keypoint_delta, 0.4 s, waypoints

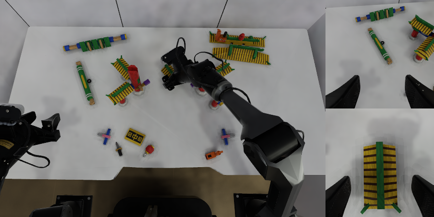R 46 710 347, -29 87 39, 80 0 60, 77. L -303 520 135, 7 71 70, 100 -1 -8, 57. Camera 750, 0 96 29, 100 0 0

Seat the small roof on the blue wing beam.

R492521511493497500500498506 L500500500505500500496500501
